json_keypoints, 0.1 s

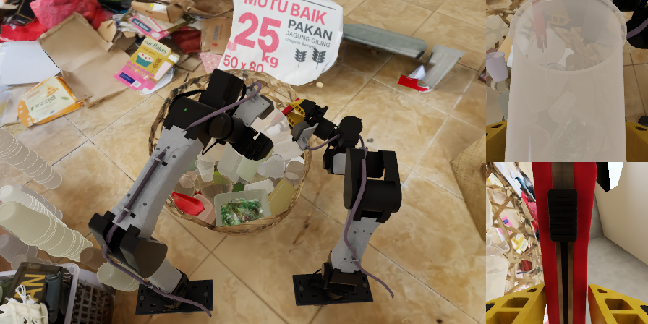R 459 -145 431, 61 78 15, 12 -28 95, 29. L 305 -20 509, 36 -52 -77, -78 -62 6, 77. Camera -144 14 1089, 54 -1 -84, -5 -100 -3
{"right": {"points": [385.5, -238.7, 413.8, 455.9, -138.6, 407.8, 462.0, -152.2, 454.8]}, "left": {"points": [261.7, 42.3, 602.2, 266.8, -50.2, 511.9, 342.4, 9.5, 506.6]}}

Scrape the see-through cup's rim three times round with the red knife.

{"right": {"points": [346.7, -251.8, 396.4, 434.0, -166.5, 391.1, 440.0, -182.4, 434.1]}, "left": {"points": [263.4, 42.1, 600.8, 269.7, -49.5, 510.4, 343.7, 7.9, 506.0]}}
